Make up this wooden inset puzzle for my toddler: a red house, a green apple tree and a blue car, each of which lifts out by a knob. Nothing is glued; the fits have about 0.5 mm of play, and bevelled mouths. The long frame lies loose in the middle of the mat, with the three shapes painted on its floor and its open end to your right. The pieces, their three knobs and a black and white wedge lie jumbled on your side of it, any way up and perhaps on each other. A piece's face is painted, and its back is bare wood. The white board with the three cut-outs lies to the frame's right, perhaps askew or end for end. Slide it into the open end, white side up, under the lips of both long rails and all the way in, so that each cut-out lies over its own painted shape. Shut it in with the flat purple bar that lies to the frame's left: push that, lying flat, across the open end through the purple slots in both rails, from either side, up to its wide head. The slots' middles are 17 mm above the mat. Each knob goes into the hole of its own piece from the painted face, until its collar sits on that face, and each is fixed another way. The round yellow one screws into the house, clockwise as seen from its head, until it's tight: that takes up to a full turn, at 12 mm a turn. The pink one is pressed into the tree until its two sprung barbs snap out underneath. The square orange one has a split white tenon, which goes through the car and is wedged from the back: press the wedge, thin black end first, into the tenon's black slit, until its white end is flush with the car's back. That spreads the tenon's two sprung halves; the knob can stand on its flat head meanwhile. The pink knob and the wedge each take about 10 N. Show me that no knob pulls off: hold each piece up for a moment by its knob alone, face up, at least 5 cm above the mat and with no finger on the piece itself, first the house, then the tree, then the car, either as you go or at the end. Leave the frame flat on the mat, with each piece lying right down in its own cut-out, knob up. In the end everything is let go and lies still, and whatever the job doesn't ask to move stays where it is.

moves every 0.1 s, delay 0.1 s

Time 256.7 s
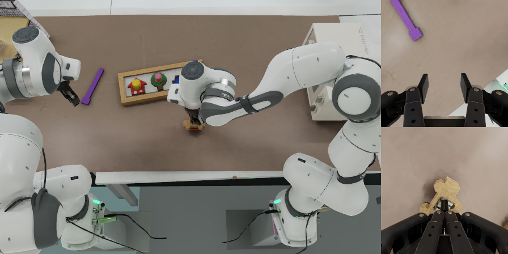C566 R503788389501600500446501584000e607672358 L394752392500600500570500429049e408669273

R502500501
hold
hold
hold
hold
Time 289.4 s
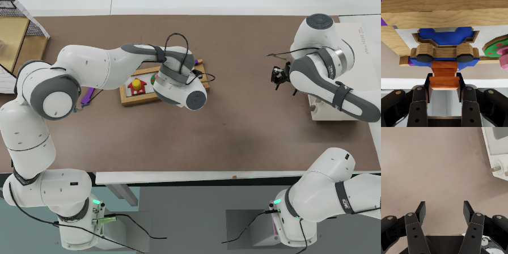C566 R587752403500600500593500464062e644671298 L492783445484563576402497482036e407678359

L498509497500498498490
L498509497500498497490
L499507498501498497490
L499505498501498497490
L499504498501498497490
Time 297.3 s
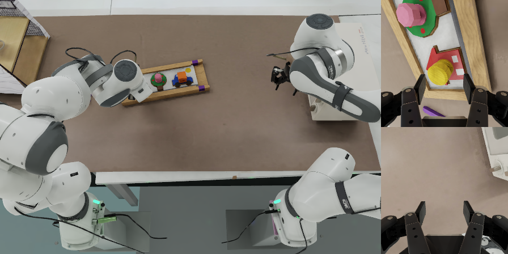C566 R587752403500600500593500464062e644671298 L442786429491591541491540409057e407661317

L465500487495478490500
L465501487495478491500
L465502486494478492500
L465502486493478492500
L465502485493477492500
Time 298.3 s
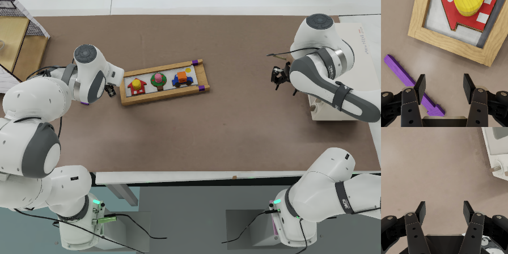C566 R587752403500600500593500464062e644671298 L414786424496598521556520419057e403660312

L468502486492474495500
L467501488492474495500
L468501490492474495500
L470500491492475496500
L472500492492476496500
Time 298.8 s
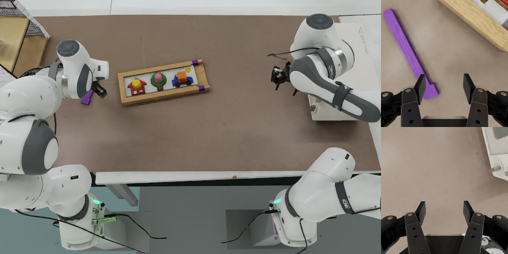C566 R587752403500600500593500464062e644671298 L401787421498599512578509439057e401660312

L475501493493478497500
L484501495494484497500
L488502496495487498500
L491503496495488498500
L491504496495488498500
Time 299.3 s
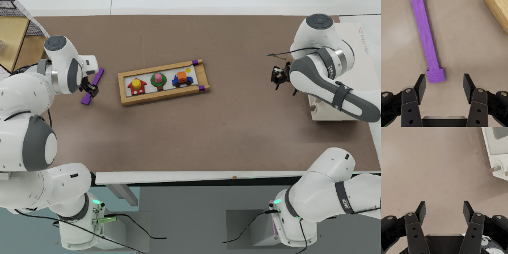C566 R587752403500600500593500464062e644671298 L394786419498600507588505453057e400660313

L490505496495489498500
L490505497495489498500
L491505498495490498500
L494506498495492498500
L494506499495492498500
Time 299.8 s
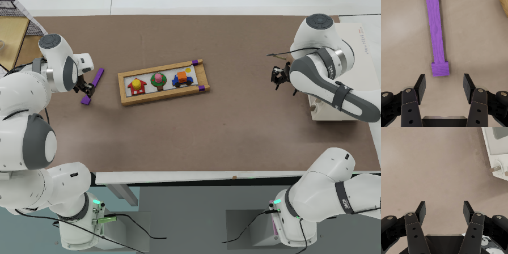C566 R587752403500600500593500464062e644671298 L390785418499600504593502463057e400660313

L493507499495491498500
L494507500495492499500
L496508500496494499500
L499508501496495499500
L500508500497496499500
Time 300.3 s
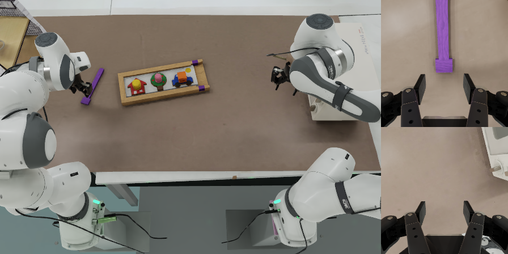C566 R587752403500600500593500464062e644671298 L388785418499600502595501468057e400660313

L500508500497497499500
L500508500497497499500
L500507501497498499500
L499505502
L499503502
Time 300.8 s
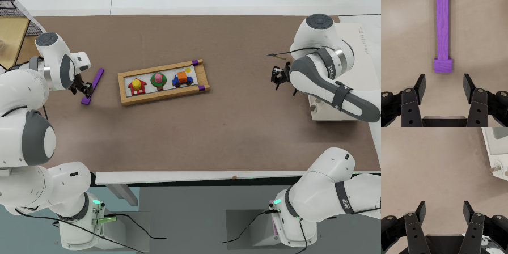C566 R587752403500600500593500464062e644671298 L388787417501600500596499471057e399660315

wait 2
L499498498
L499498498
L499498498
L499498498
L499498498
L499498498
L499498498
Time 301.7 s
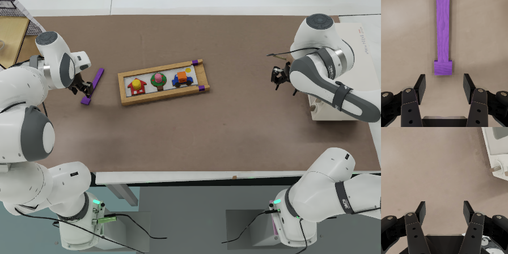C566 R587752403500600500593500464062e644671298 L388788418501600499596499471057e398660317

L499498498
L499498498
L500498498
L500498498
L500499498
hold
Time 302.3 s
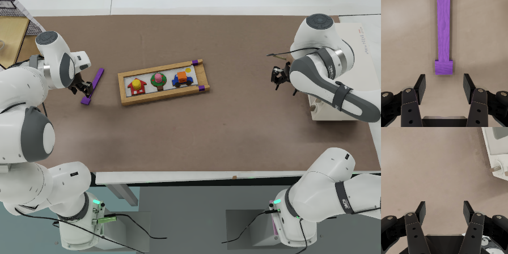C566 R587752403500600500593500464062e644671298 L388787418501600499596499471057e398660317

L500501498
L500502498
L500502498
hold
hold
hold
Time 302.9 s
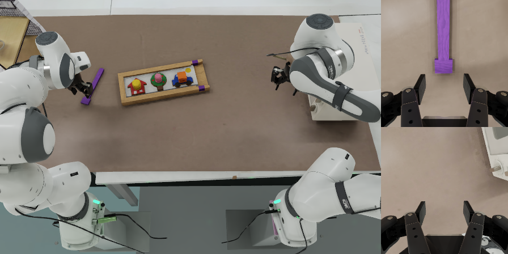C566 R587752403500600500593500464062e644671298 L388787417500600499596499471057e399660316

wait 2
L500505501
L500511501
L500518501
L501524501
L502522502
L503523504
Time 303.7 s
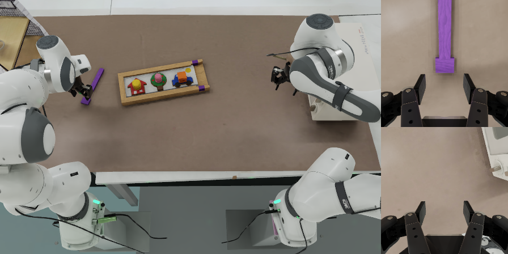C566 R587752403500600500593500464062e644671298 L387790416499600500596501471057e399660316

L504523506
L505522507
L505521507
L505520507
L504520507
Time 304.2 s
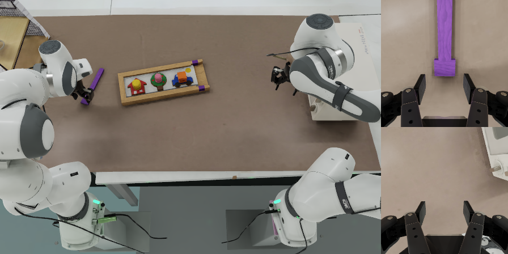C566 R587752403500600500593500464062e644671298 L387794416499600500596501471057e397660319

L504517507
L504517506
L504516506
L504514506
L504512506
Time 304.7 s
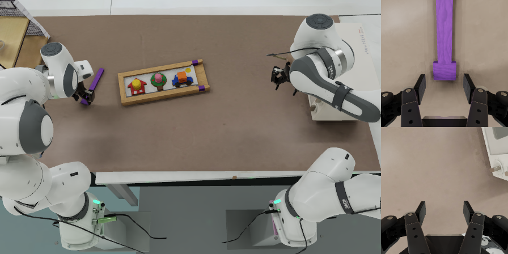C566 R587752403500600500593500464062e644671298 L387797416499600500596501471057e396660322

L504511506
L504510506
L504509506
L503507506
L502503506
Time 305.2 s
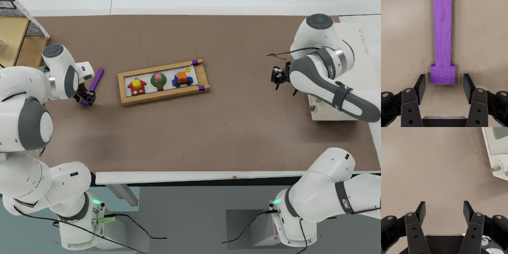C566 R587752403500600500593500464062e644671298 L388800416500600500596500471057e396661324

L501499505
L500497504
L499497501
L499498499
L499499497
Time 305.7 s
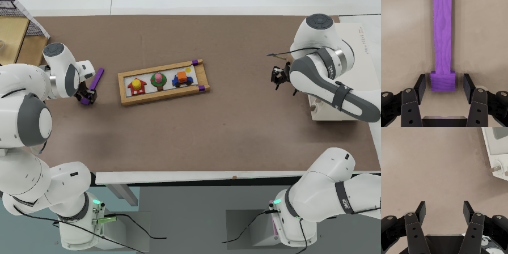C566 R587752403500600500593500464062e644671298 L388801418501600500596500471057e395661326

L499499497
L499499497
L499499498
L499499498
L499498499
L499498499
L499498499
L499498499
L499498500
L499498500
L499498500
L499498499
L499499499
L499499499500500501460
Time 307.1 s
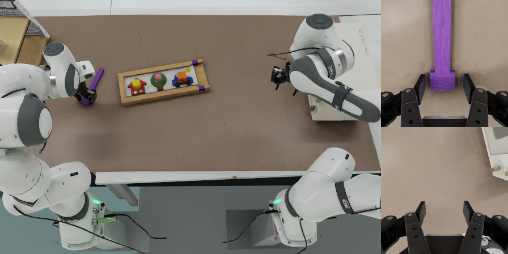C566 R587752403500600500593500464062e644671298 L388801417501600499596499471057e395661326

L499499499500500501460
L499499499500500500460
L500500499500500500460
L500500499500500500467
L500500499500500500467
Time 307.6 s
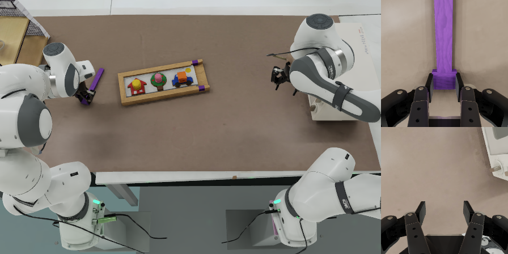C566 R587752403500600500593500464062e644671298 L388800417500600499596500471034e395661326

L500500500500500500467
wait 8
R500500500500500500460 L500493500
R500500500500500500460 L500486500
R500500500500500500460 L505472499
R500500500500500500460 L509460498501499499490
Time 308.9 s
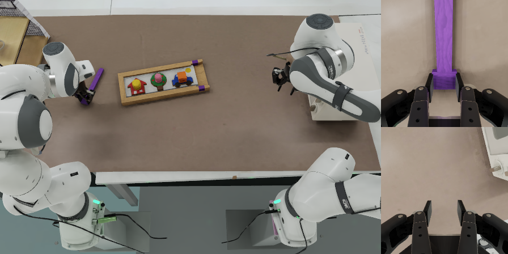C566 R587752403500600500593500464036e644671298 L388799417499600499596500471034e396661324

R500500500500500500471 L511463499
R496501504500502502482 L525467495501497498490
R491503509499503503500 L536473492501496498490
R487505513498505505500 L546476490501495497490
R488505511498505504500 L539484492501497497490
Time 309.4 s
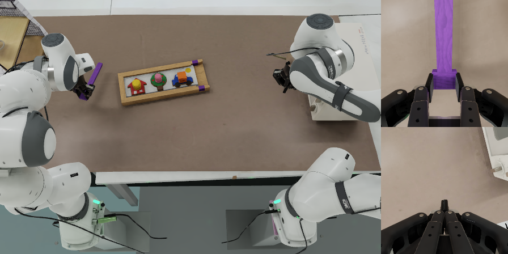C566 R586752403499600500593501463000e643670299 L392786416497600499596502473034e400660314

R484507515496507505500 L540486491501496497490
R480506520496508506500 L542488489500495497490
R477507524495510507500 L548489487500495496490
R482505522496508506500 L541491489500496496490
R479507525495510506500 L542492489501496497490
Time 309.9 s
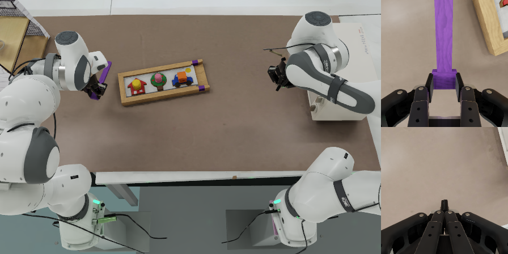C566 R580755408491600498590507456000e640668305 L407780412497600499597502478033e403660306

R475508529494511508500 L544493488501495497490
R470510533493513509500 L550494486500495497490
R477508529494511506500 L542496488500496497490
R477509531494511505500 L544497488500496496490
R474509533494512506500 L546497488500495496490
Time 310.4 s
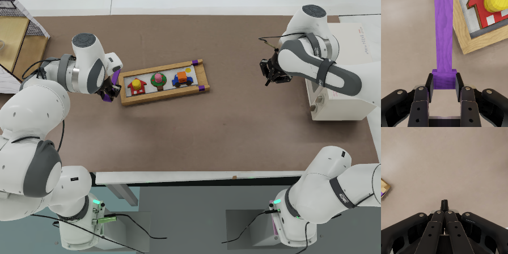C566 R572759415482598493583512446000e633664314 L419779409497600499598503482033e405660302

R470510536493513508500 L551498487500494496490
R477508531494510505500e456491531 L543498489500496496490
R478509533494510505500e449492532 L545497489500496496490
R476509535494510506500 L547496489500495496490
R473511539494510507500 L553496487499494496490
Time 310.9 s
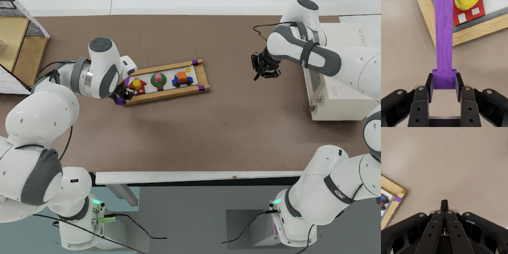C566 R562762423471595488573514433000e621661325 L432778405497600500599503487033e406661300

R479509534496507504500 L545497489499496496490
R479510535495507503500 L547497489499496496490
R475509534494508504500 L549498489499496496490
R472510536492508506500 L555498487498495496490
R479508530494505504500 L548500489498496495490
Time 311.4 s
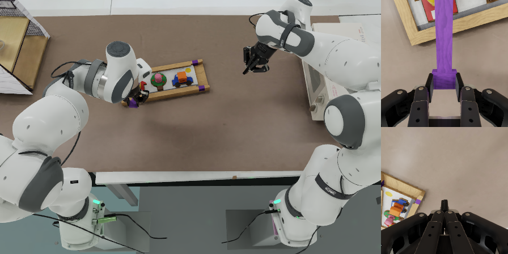C566 R553766432460590485561514422000e602661334 L446777401496600502600504493033e408661299

R478510532494505503500 L550501489497496495490
R476510534493506504500 L552502489496495494490
R472509536491508507500 L559503487496495494490
R478508530493505505500 L551503489495496494490
R476510531493505505500 L553504489495496495490
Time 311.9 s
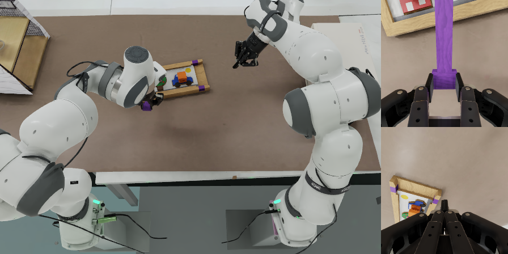C566 R544770442452586481550510414000e583667343 L460776397496600503600504499033e409661299

R472510532492505507500 L554503489495496495490
R467509535490507508500 L559503488495496495490
R474507530492506506500 L549503491496497496490
R473508531491506506500 L549503491496497497490
R469508531490507507500 L551503491496497497490
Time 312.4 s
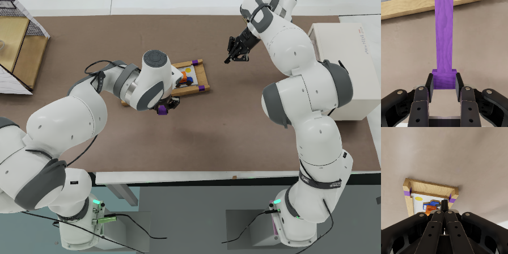C566 R536774451444580478542504409000e573676355 L475776393498600503600502505033e410661304

R465507533489507508500 L557503489496496497490
R472506528491505506500 L549503491495498496490
R472508528491505506500 L550504491495497496490
R470507529490505506500 L551506491495497496490
R467507530488506507500 L557507489495496496490
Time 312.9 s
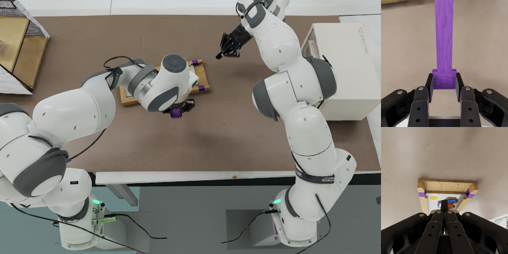C566 R527778459437574476532496405000e570686364 L488776390497600504599503510033e410661312

R474505524491503506500 L549506490494497496490
R474507525491503506500 L551509488493497495490
R472506526490504507500 L552512488493497496490
R472504524490504507500 L551512488494497496490
R471506525490503507500 L555516485494497496490
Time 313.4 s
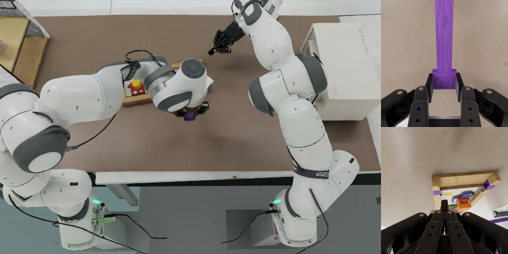C566 R519781467430567473524487404000e570696373 L501777387497600505599502515033e410663326

R471507525490503507500 L556520486493496496490
R476504520492501506500 L544518490493497497490
R477505518492501505500 L541520490493497497490
R476506518492501506500 L539522492494497497490
R479510514494500505500 L535526493495497498490
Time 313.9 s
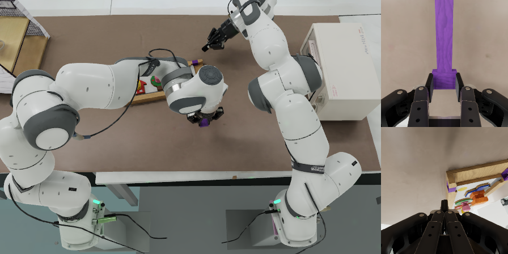C566 R513784475425560471519478404000e571707381 L515782383498600503598501519033e414668340

R483515509495499504500 L531530493495498498490
R487518504497498504500 L524534494495499498490
R489518502498498504500 L519536496496499498490
R489517501498498504500 L516533500496500497490
R490517501499498503500 L515529502496500497490
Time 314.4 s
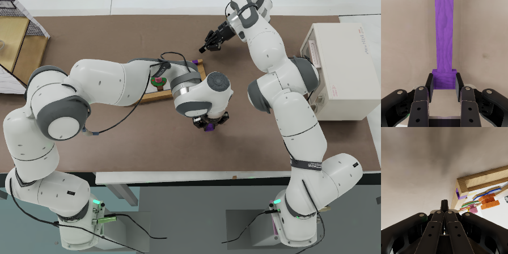C566 R510791477424558470518474405000e573715385 L519790382498600502598502520033e418673347

R490511501500498503500 L515522502496500497490
R490508501501498503500 L514516505497500497490
R490506501501498504500 L514512507497500497490
R490504501501498504500 L514510506497500497490
R491503499502498504500 L514509505497500497490
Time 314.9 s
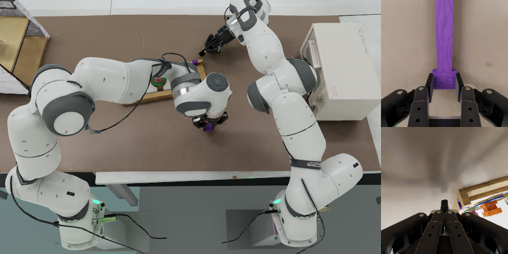C566 R510796477425558469518472406000e573718386 L519795385498600502598502521033e419675350

R491502498502498504500 L513510505497501497490
R492500496502499504500 L513510503497501497490
R492500493502499504500 L513510501497501497490
R492500491502499504500 L514510499496501497490
R492498490502499504500 L514510498496502497490
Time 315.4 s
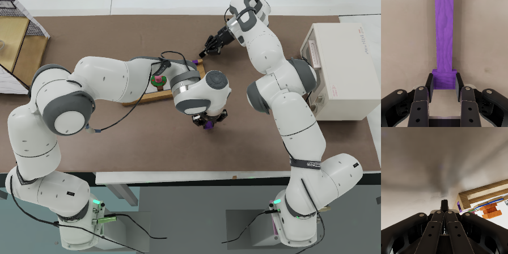C566 R511797476425558468518472406000e573718386 L519794387498600502598502522033e419676350

R491496492502499504500 L514511498496502497490
R491494494502499503500 L514511498496502497490
R491494495502499503500 L513510498497502497490
R491495496502500503500 L510509499497502498490
R491495496502500503500 L505505500
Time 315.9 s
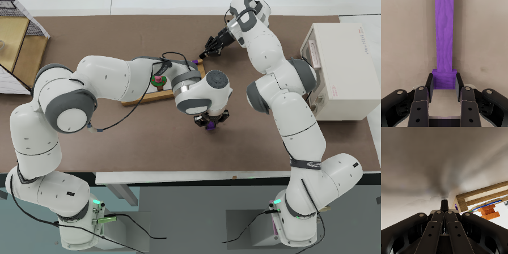C566 R511798475424557468519472406000e572717385 L521796386500600500598500522033e420677352

R491496496502500503500 L502501500
R492496496501500503500 L500497501
R494497498 L498496500
R497498499 L497496500
L496497500
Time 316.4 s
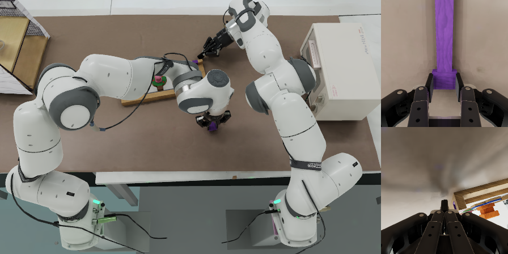C566 R509797473423556468520474406000e571716384 L523798386501600498598499520034e420679355

L496497500
L496497500
L496497500
L496497500
L496498500
L496499499
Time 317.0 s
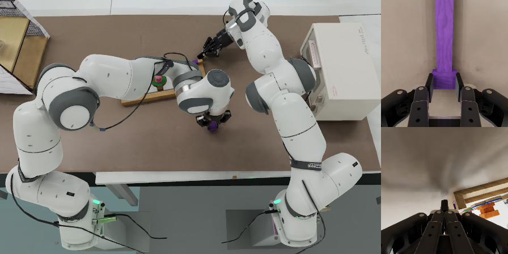C566 R508797473423555469520474405000e571715384 L523797387501600498598499520034e420679354

L495500498
L496501498
L497501498
L498501499
hold
